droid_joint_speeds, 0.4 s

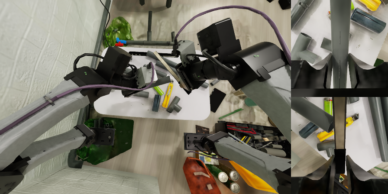R joints 26 79 71 -59 -13 -14, 241 -127 162, 23 37 -90, 70 -71 -11, 20. L joints -36 78 54 -33 22 32, 228 58 109, 18 -60 -78, -96 -27 -2, 29. Camera 79 4 608, 21 4 -98, 5 -100 -3

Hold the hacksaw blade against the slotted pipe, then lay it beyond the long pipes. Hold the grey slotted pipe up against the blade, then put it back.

[-0.30, 0.36, 0.34, -0.12, -0.11, -0.53, 1.00, 0.11, 0.02, 0.02, -0.24, 0.06, 0.36, 1.00]
